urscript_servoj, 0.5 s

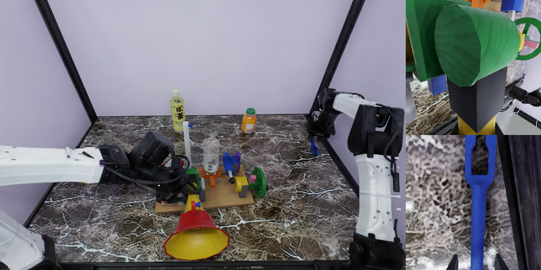R joints -8 142 124 -57 1 2, 529 -497 25, 24 -5 -97, -23 -97 0, 34. L joints -57 87 56 -17 17 -73, 177 31 130, 9 -70 -71, 14 -70 70, 29. Camera -171 -6 653, 76 1 -65, 0 -100 -1
servoj([-0.1417, 2.4761, 2.1588, -1.0000, 0.0210, 0.0406]) # right
rq_move(165) # right
servoj([-0.9977, 1.5257, 0.9809, -0.2989, 0.2988, -1.2747]) # left
rq_move(178) # left

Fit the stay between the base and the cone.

servoj([-0.1417, 2.4903, 2.1481, -0.9910, 0.0223, 0.0406]) # right
rq_move(172) # right
servoj([-0.9868, 1.5280, 0.9811, -0.2893, 0.3054, -1.2682]) # left
rq_move(213) # left
